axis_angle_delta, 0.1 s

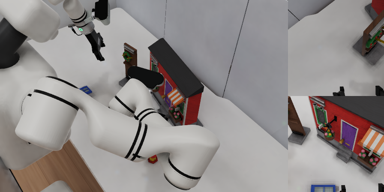R 326 -110 170, 49 28 -83, 51 -86 0, 62. L 383 289 141, 35 3 -94, -57 -79 -24, 62. Camera -104 -627 989, 41 54 -73, 80 -60 0

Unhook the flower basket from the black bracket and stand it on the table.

right position: 0.3 0.4 -0.3; rotation: 0.38 -0.75 -0.54 4.6
left position: -0.8 -0.6 0.5; rotation: -0.01 -0.96 -0.29 4.4
